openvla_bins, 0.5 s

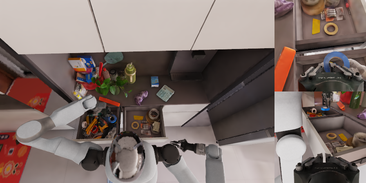R 268 405 1009, -84 -2 55, 31 -84 45, 7. L -216 212 1121, 43 45 78, -8 88 -47, 16. Camera 1327, 0 -48 -88

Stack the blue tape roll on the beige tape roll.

128 128 128 128 128 128 15 235 143 128 128 132 134 2
